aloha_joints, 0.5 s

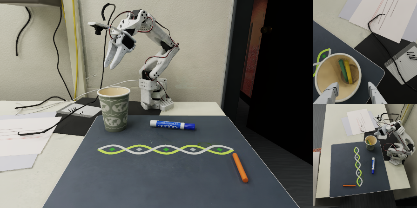R joints 37 -56 23 83 88, 133 -95 164, 52 -36 -77, -64 -76 -7, 26. Camera 662 124 266, -92 -17 -35, -19 98 1
[0.640, -0.973, 0.407, 1.446, 1.539, 0.23]

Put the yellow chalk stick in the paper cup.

done
